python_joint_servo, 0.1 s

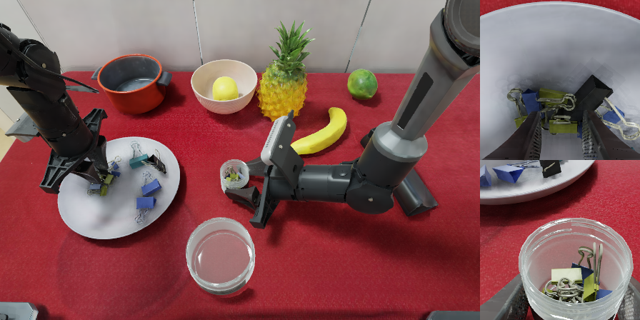R joints 29 131 -34 -41 -64 -3, 266 -8 26, 30 85 -44, 94 -34 -1, 51. L joints -9 107 -48 -2 36 -91, 272 251 42, -2 0 -100, 99 -14 -2, 24. Camera -2 -22 458, 59 2 -81, 2 -100 -1
right.servo_j([0.506, 2.281, -0.592, -0.721, -1.121, -0.049])
right.gripper.move(0.051)
left.servo_j([-0.161, 1.865, -0.830, -0.040, 0.623, -1.586])
left.gripper.move(0.024)

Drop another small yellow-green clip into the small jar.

right.gripper.move(0.047)
left.gripper.move(0.018)
